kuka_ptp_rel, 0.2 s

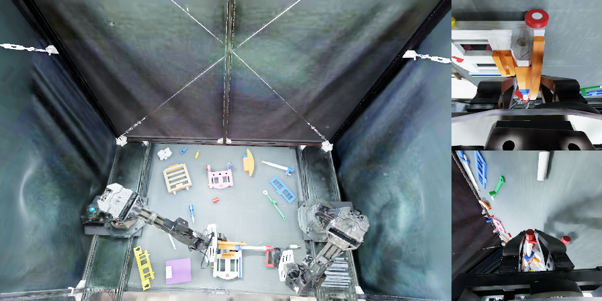R joints 59 15 33 -36 77 -107, -141 -231 53, 68 25 -69, -71 0 -70, 18. L joints -20 17 23 43 18 123, -132 -22 67, 0 -62 -78, 100 -1 0, 28. Camera -262 9 1215, 47 -1 -88, 2 -100 2

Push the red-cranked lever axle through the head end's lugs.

R: PTP_REL {A1 -0.85, A2 0.45, A3 -0.80, A4 -0.49, A5 -0.07, A6 -0.69}
R: GRIP(0.0)
L: GRIP(0.0)
